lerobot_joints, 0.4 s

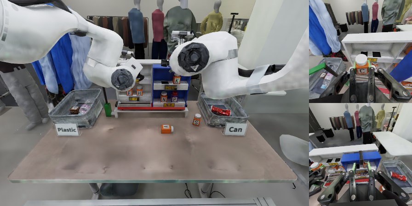R joints 6 -12 26 -124 -84 150 105, 581 -98 361, 94 -5 -34, -5 -100 0, 42. L joints -66 1 38 -121 100 145 -116, 654 157 270, 93 16 -34, 17 -99 0, 39. Camera -58 15 561, 83 -3 -55, -2 -100 2
{"right_j1.pos": 6.1, "right_j2.pos": -11.7, "right_j3.pos": 26.2, "right_j4.pos": -124.0, "right_j5.pos": -83.9, "right_j6.pos": 149.6, "right_j7.pos": 104.7, "right_grip.pos": 49, "left_j1.pos": -65.7, "left_j2.pos": 1.5, "left_j3.pos": 38.0, "left_j4.pos": -120.7, "left_j5.pos": 100.4, "left_j6.pos": 145.2, "left_j7.pos": -116.2, "left_grip.pos": 45}

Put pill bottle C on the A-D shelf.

{"right_j1.pos": 6.1, "right_j2.pos": -11.7, "right_j3.pos": 26.2, "right_j4.pos": -124.0, "right_j5.pos": -83.9, "right_j6.pos": 149.5, "right_j7.pos": 104.7, "right_grip.pos": 48, "left_j1.pos": -62.7, "left_j2.pos": 4.9, "left_j3.pos": 40.0, "left_j4.pos": -117.1, "left_j5.pos": 106.3, "left_j6.pos": 154.5, "left_j7.pos": -119.4, "left_grip.pos": 0}
